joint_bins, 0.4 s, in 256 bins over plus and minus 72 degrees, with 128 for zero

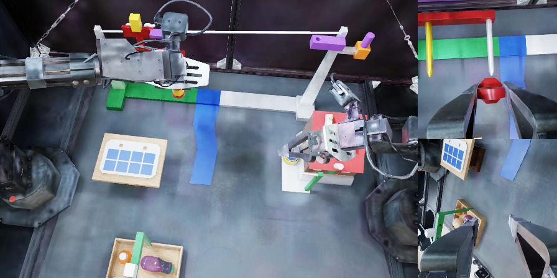R joints -12 -33 41 7 31 60, 53 -121 241, 9 76 -64, 28 -64 -71, 32. L joints 19 2 9 32 72 -80, 229 126 208, 54 1 -84, 1 -100 -1, 24. Camera -230 25 838, 44 2 -90, 9 -100 2

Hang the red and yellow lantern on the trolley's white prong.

128 128 128 128 128 128 128 130 130 126 128 128 130 69
